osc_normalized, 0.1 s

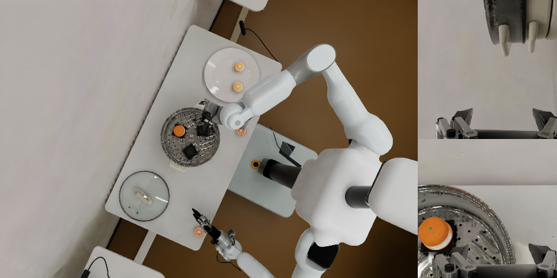R 635 -56 269, 52 7 -85, 8 -100 -3, 80. L 424 394 177, 93 -34 14, 14 -2 -99, 80. Camera 511 78 1466, 1 -4 -100, -89 -45 1

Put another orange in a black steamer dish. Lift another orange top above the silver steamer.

[-0.010, -0.040, -0.005, -0.002, 0.004, -0.015, -0.79, -0.012, 0.001, -0.008, -0.020, 0.010, -0.003, -0.78]
